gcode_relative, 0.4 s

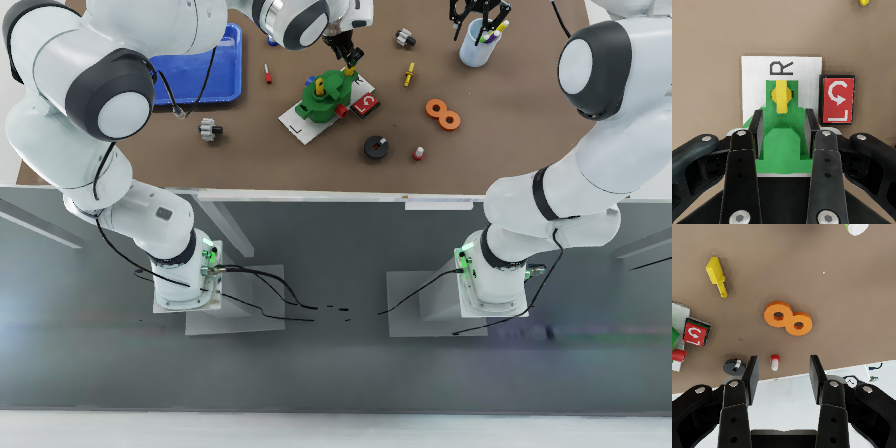R 459 -303 194, -40 12 -91, -29 -96 0, 48. L 439 -13 136, 17 -19 -97, -72 -69 1, 36. Camera -281 14 1001, 31 -1 -95, 1 -100 1

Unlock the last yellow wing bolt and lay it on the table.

T1 G91 G1 X-0.6 Y0.2 Z0.0 A0.0 B0.0 C0.0 S48.5
T2 G91 G1 X4.0 Y-4.0 Z-20.0 A0.0 B0.0 C0.0 S35.7
